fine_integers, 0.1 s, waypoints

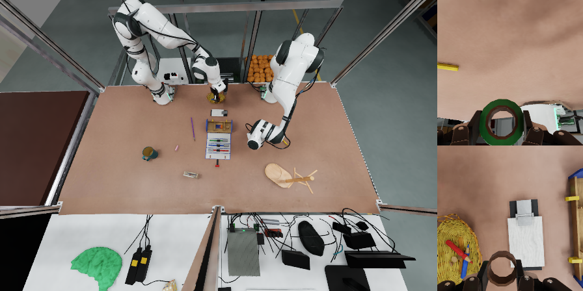R 132 7 153, -6 9 -99, 99 -10 -7, 35. L 371 393 111, -66 47 -58, -58 -81 1, 50. Camera 859 38 1039, -33 -2 -94, 0 100 -2
13164,713,15296,-22589,-20315,-209,3471,37112,39272,11076,-24503,7950,12574,5016

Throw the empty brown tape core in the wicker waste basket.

8371,-781,13678,-22826,-20929,-135,0,37130,39285,11023,-24516,7928,12478,1020
